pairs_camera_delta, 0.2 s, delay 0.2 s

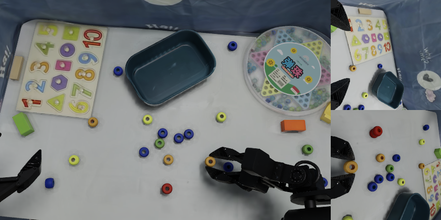R 121 138 808, -65 -4 76, 34 -91 24, 27. L -308 65 661, 29 -58 76, 93 36 -8, 92. Camera 878, 0 -25 -97

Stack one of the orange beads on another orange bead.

R: position x=-47 y=-3 z=+2 rotation rx=+0.3 ry=-1.2 rz=-5.0 grip=-11
